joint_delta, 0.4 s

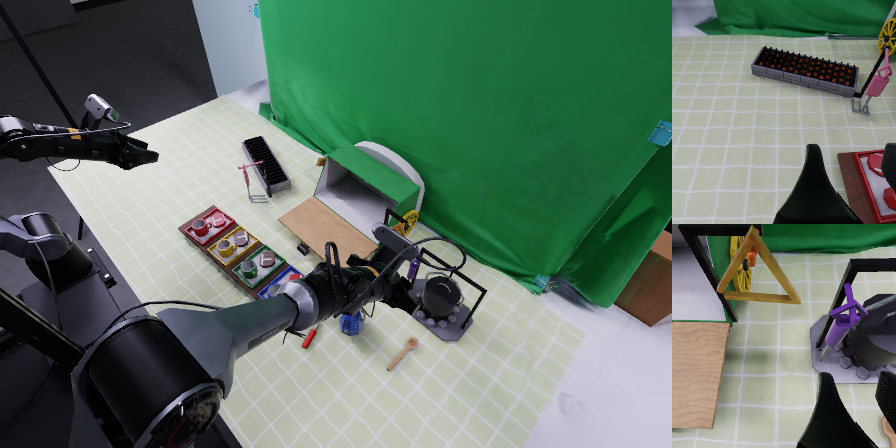R joints 7 99 -58 -16 9 18, 455 -257 127, 71 3 -71, 4 -100 0, 32. L joints 1 43 -29 2 25 -2, 252 306 214, 82 3 -57, 4 -100 0, 44. Camera 125 -444 698, 45 48 -75, 74 -68 0

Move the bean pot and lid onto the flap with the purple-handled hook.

R499521480503499497501 L513502499467502537501
